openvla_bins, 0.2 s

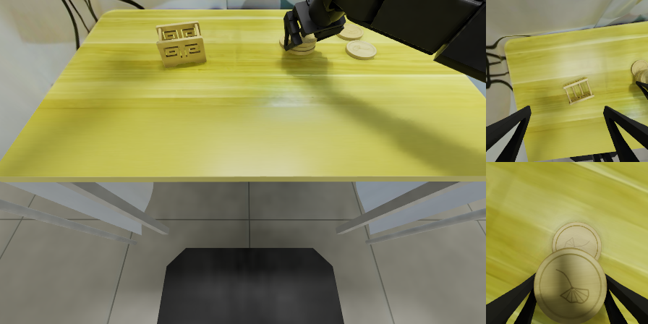R 145 -302 493, -18 5 98, 92 -35 19, 76. L -197 -436 292, 5 20 98, 99 11 -7, 99. Base. Camera 310, 0 -49 -87

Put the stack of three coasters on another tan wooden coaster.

123 126 130 129 126 128 162 128 128 128 128 128 128 253 128 128 128
